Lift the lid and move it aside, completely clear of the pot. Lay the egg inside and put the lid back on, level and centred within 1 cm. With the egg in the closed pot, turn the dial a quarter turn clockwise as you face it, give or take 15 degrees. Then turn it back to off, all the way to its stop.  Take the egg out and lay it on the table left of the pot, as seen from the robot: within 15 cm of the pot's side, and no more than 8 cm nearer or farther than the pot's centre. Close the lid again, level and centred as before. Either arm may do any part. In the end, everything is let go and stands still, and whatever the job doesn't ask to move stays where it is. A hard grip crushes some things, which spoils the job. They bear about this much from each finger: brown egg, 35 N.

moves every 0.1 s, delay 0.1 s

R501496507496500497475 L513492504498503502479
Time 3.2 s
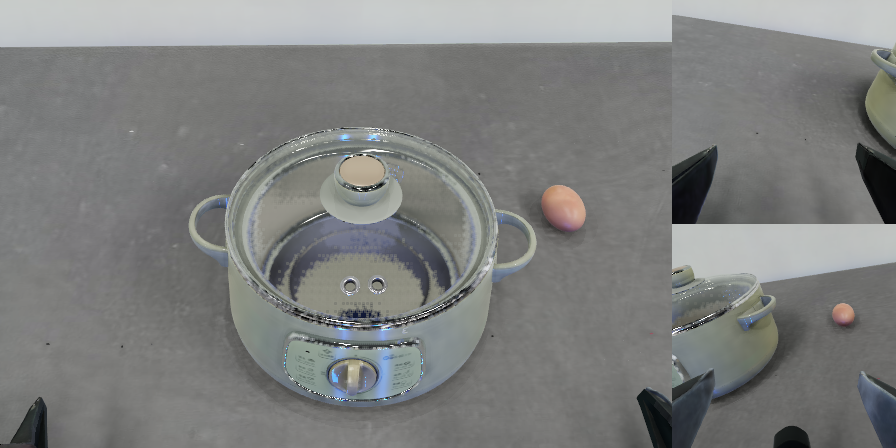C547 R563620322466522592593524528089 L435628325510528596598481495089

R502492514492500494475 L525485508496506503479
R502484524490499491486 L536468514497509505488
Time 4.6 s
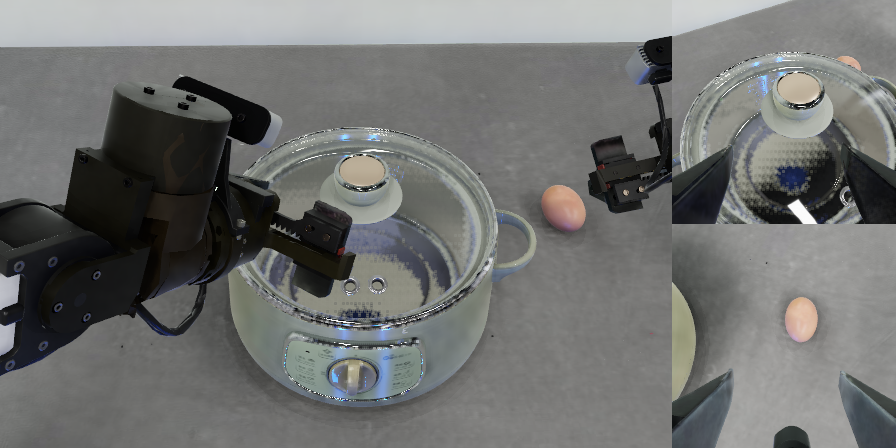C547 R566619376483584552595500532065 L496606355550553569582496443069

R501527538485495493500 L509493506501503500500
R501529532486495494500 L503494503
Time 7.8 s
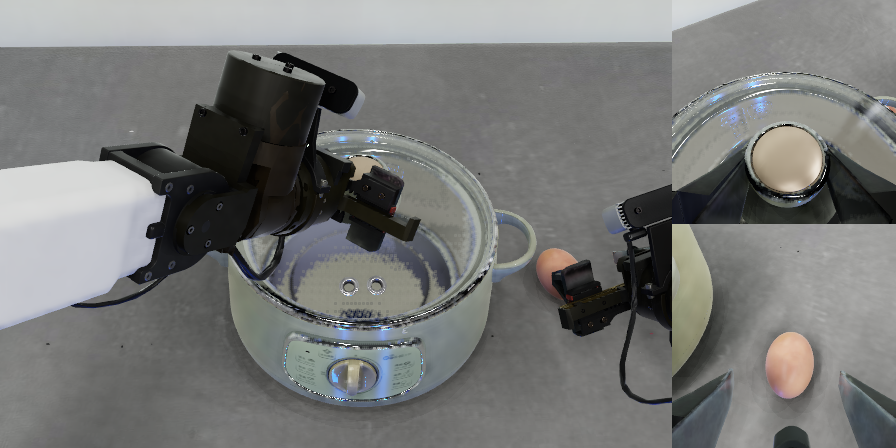C547 R559639365473564572593497537065 L507614368551557564580497440045

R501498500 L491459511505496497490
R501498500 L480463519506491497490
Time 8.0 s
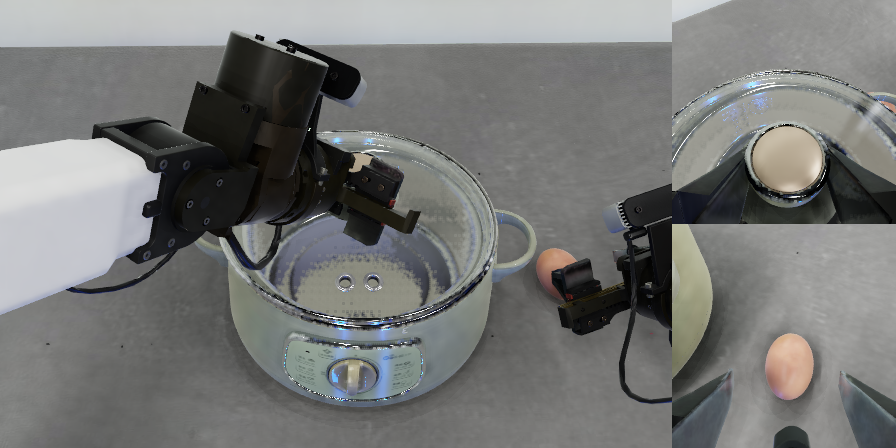C547 R559639365473564572593497537065 L507611368550560563580497440045

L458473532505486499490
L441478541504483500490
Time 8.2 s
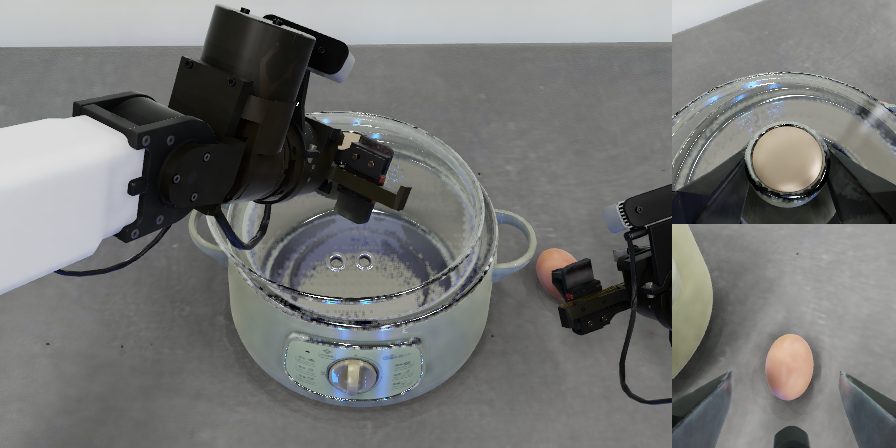C547 R559638365473563573593497537065 L502608371546560565583497444045

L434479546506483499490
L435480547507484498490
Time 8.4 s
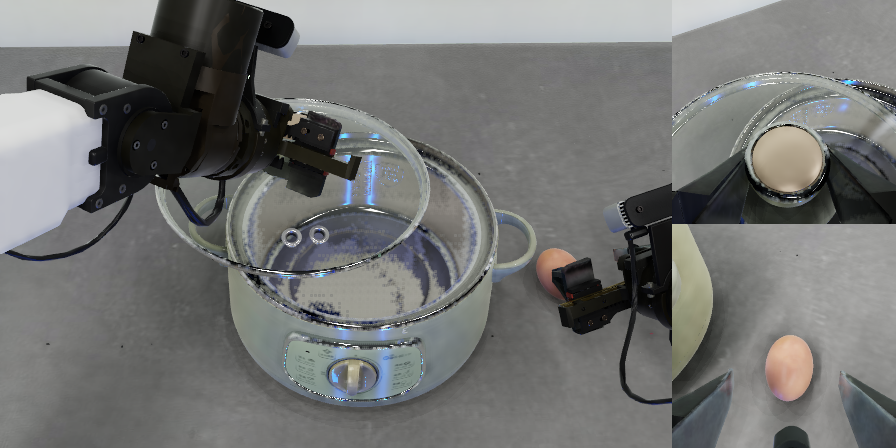C547 R559638365473563573593497537065 L486607380535561571590499457045

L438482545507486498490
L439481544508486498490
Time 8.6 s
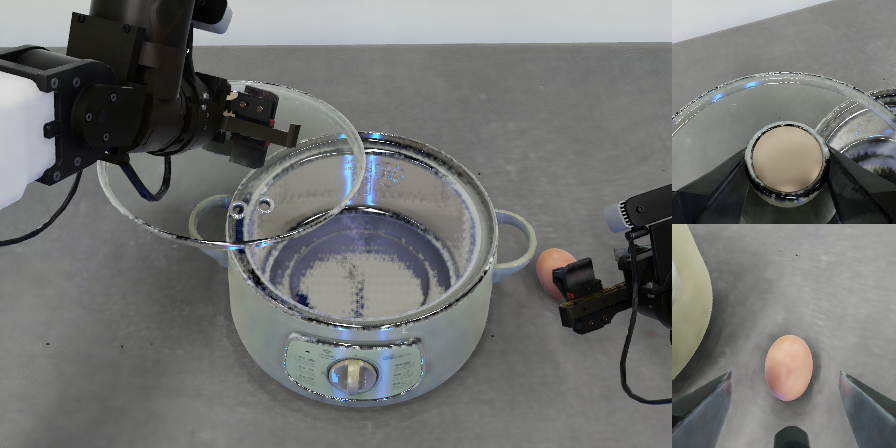C547 R560638365473563573593497536065 L473608387527562574594499467045

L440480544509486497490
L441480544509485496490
